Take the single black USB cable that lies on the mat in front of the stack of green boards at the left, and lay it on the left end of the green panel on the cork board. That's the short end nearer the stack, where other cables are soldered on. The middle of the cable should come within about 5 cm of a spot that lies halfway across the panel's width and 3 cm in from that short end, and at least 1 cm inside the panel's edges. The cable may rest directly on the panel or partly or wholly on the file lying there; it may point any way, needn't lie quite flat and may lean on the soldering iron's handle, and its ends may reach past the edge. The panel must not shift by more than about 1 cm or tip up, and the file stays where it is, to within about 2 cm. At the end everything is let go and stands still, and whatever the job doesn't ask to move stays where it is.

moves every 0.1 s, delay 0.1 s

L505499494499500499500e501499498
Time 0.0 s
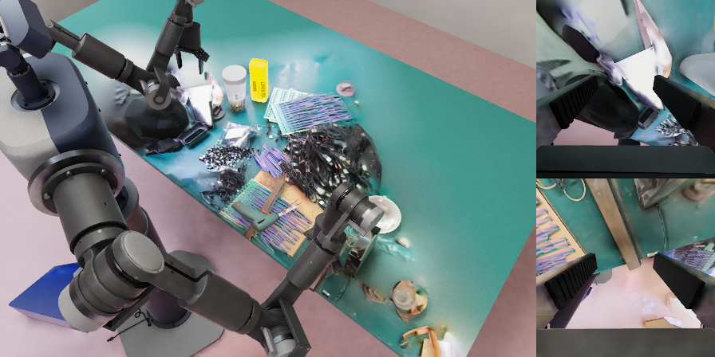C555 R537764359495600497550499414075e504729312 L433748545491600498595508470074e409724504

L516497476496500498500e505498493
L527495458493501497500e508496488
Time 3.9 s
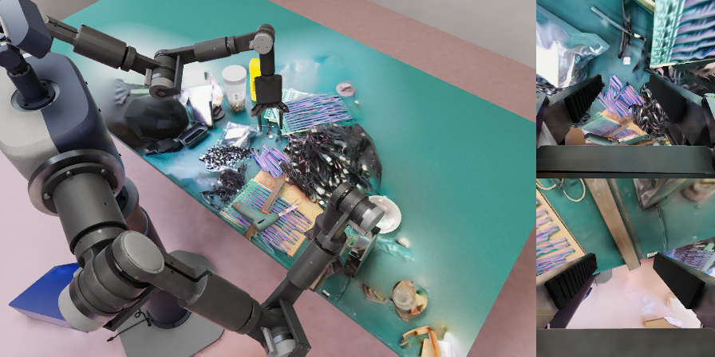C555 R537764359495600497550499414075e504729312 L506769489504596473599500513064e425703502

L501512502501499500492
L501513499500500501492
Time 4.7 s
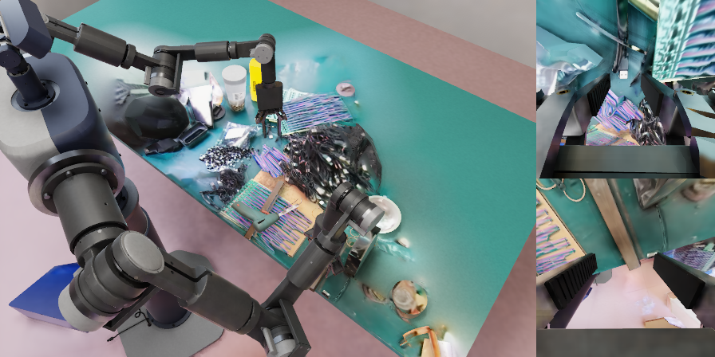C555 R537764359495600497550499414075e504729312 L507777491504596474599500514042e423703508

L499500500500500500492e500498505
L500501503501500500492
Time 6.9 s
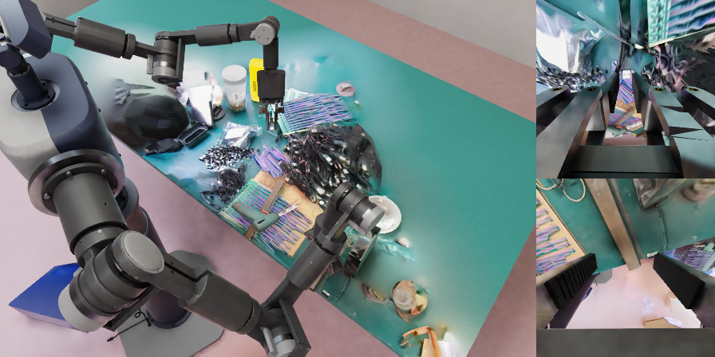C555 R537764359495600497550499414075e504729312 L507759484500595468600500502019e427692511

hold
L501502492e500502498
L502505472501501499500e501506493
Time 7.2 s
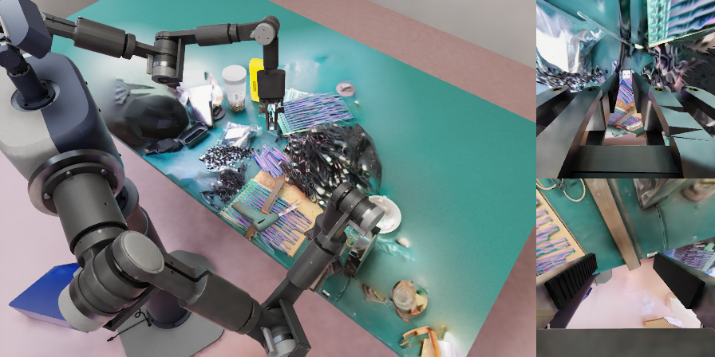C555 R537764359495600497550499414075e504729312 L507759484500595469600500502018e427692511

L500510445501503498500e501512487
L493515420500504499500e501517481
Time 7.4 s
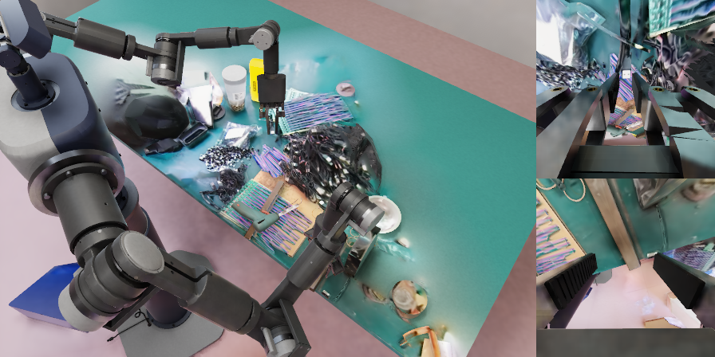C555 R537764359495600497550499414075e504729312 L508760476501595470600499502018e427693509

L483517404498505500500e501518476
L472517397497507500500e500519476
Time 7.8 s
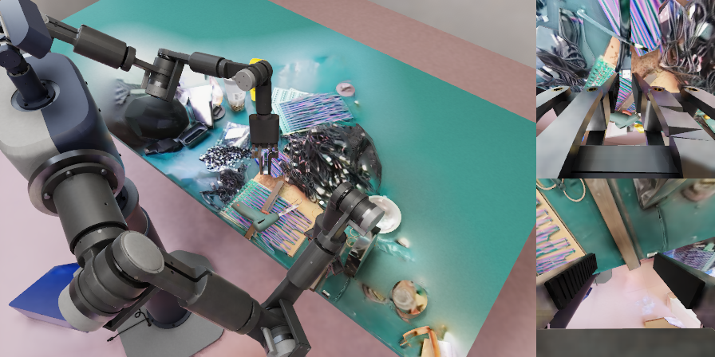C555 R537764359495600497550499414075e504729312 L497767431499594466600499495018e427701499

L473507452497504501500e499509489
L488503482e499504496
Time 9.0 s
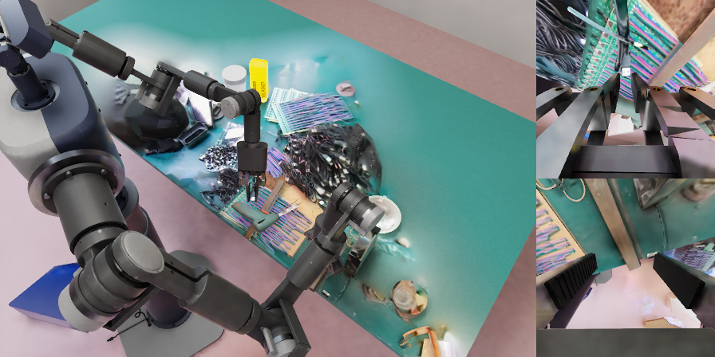C555 R537764359495600497550499414075e504729312 L490774419497593465600500490016e426707493

L499504498499500500516
L499501499500500500517
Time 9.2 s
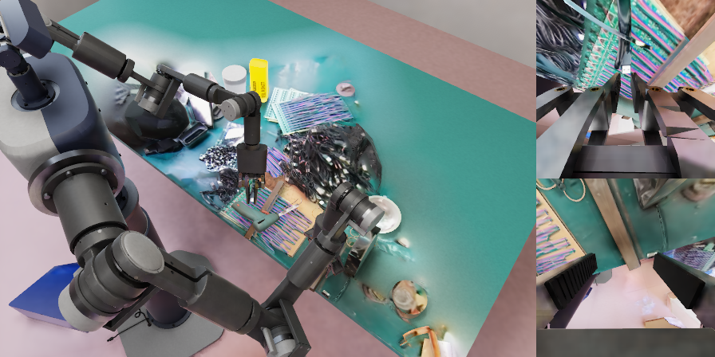C555 R537764359495600497550499414075e504729312 L489775418496593464600501490019e425708491

L500500500500500500513
hold
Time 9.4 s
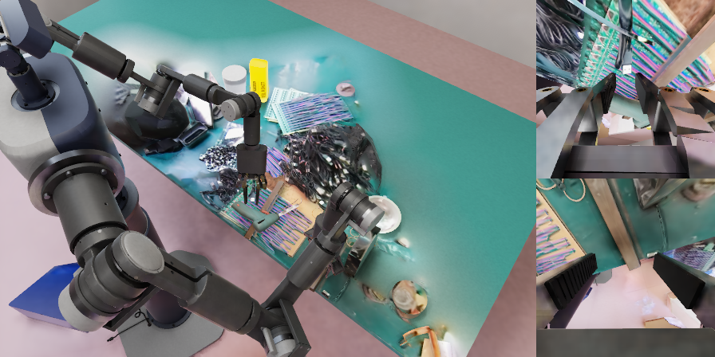C555 R537764359495600497550499414075e504729312 L489775418496593464600500490029e425708491

hold
hold
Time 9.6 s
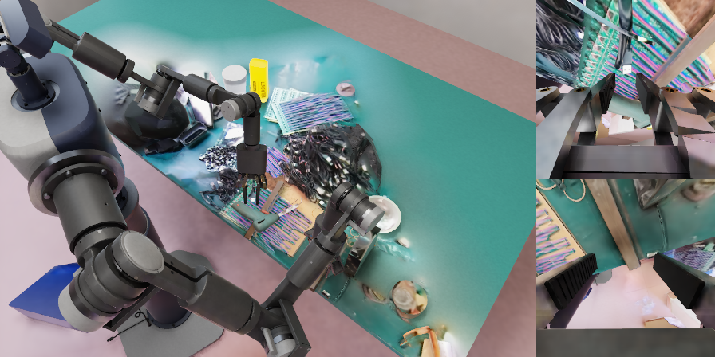C555 R537764359495600497550499414075e504729312 L489775418496593464600500490030e425708491

hold
L500492502
L499484503
L500472507
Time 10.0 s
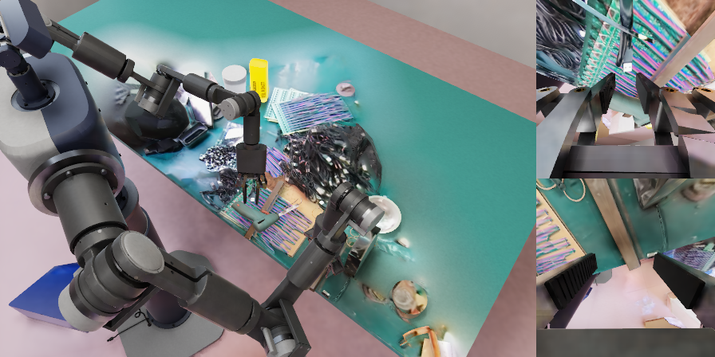C555 R537764359495600497550499414075e504729312 L489773418496593463599500490030e425708492

L500463512
L500457516500500499540
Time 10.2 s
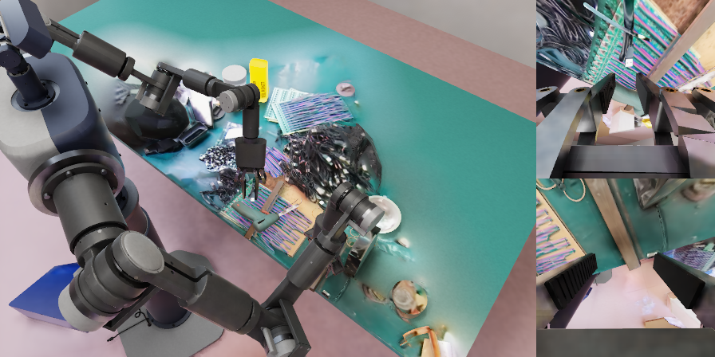C555 R537764359495600497550499414075e504729312 L489766420496593463599501490030e426705493

L499454518500500499540
L501473511500499500532
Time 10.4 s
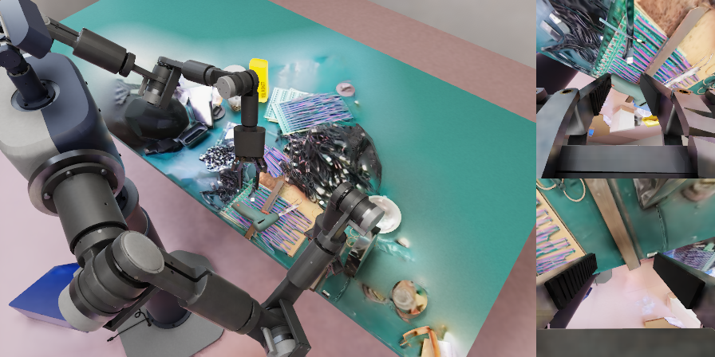C555 R537764359495600497550499414075e504729312 L488757423496593463599501490052e427702496

L503492504500499500513
L501499500500500500505
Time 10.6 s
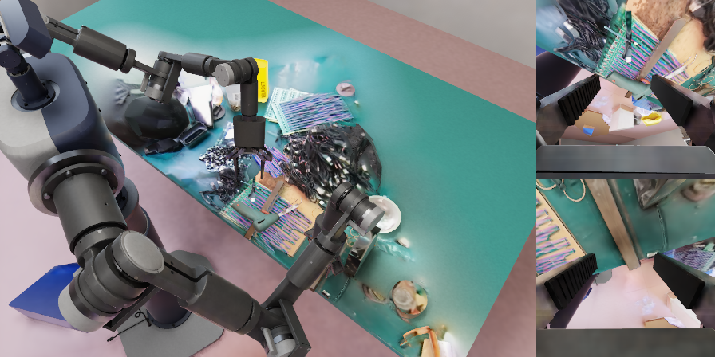C555 R537764359495600497550499414075e504729312 L489752425496593463600500490071e428700498

L500500500
hold
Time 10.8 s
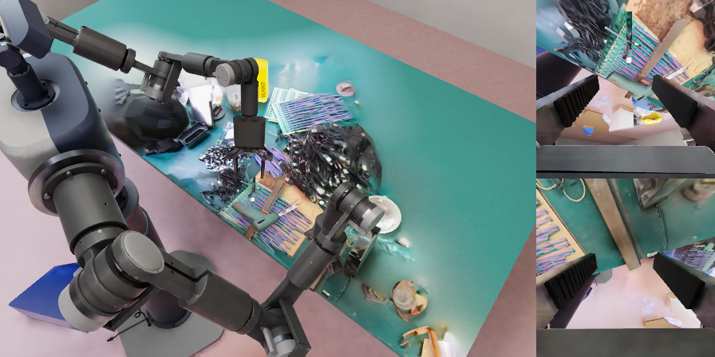C555 R537764359495600497550499414075e504729312 L489752425496593463600501491072e428700498

hold
hold
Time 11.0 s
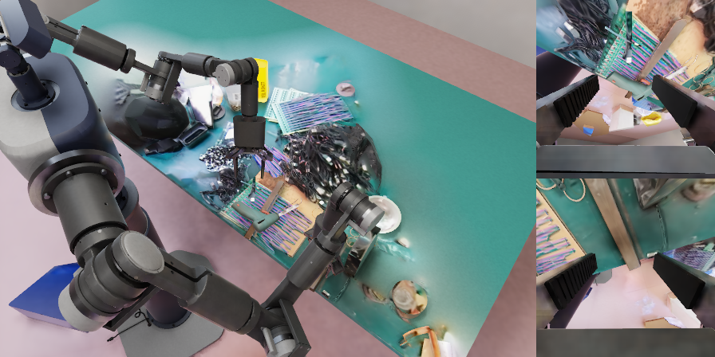C555 R537764359495600497550499414075e504729312 L489752425496593463600501491072e428700498

hold
hold
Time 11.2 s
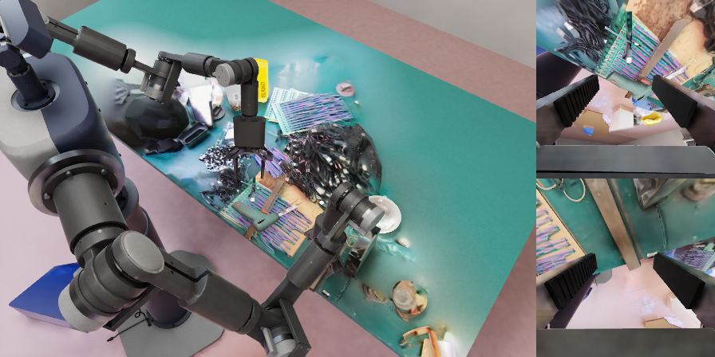C555 R537764359495600497550499414075e504729312 L489752425496593463600501491072e428700498

hold
hold
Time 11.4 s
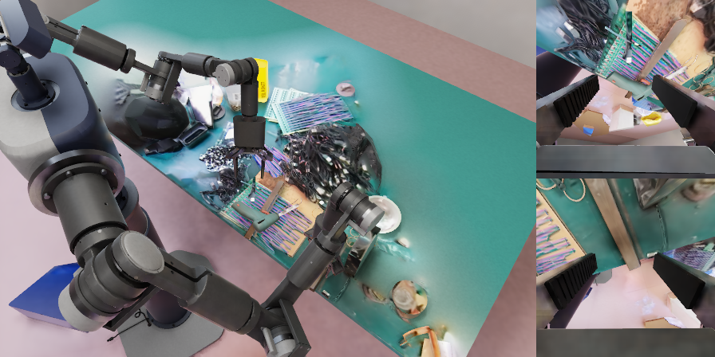C555 R537764359495600497550499414075e504729312 L489752425496593463600501491072e428700498

hold
hold
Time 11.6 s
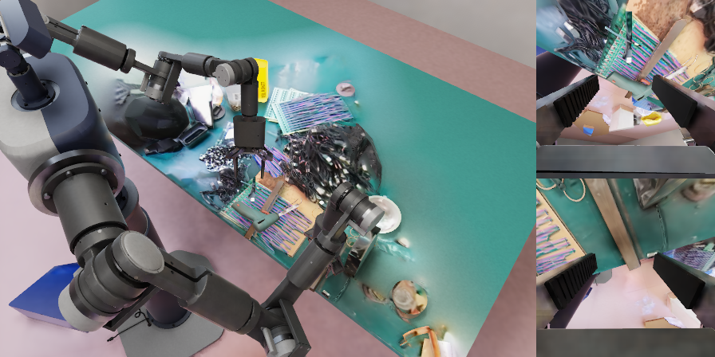C555 R537764359495600497550499414075e504729312 L489752425496593463600501491072e428700498

hold
hold
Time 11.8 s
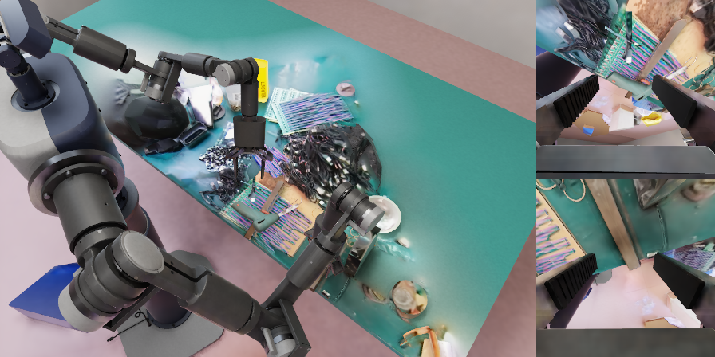C555 R537764359495600497550499414075e504729312 L489752425496593463600501491072e428700498

done
